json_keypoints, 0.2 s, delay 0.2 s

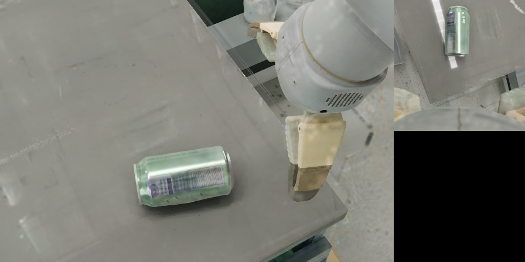R 415 -222 187, 27 18 -94, 94 -26 22, 171. Camera 145 1 681, 49 -25 -84, -45 -89 0
{"arm": {"points": [382.6, -243.8, 300.8, 325.7, -197.7, 166.1, 505.2, -246.5, 208.8]}}

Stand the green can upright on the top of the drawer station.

{"arm": {"points": [413.3, -212.6, 279.9, 361.1, -181.9, 151.0, 507.2, -222.5, 173.3]}}
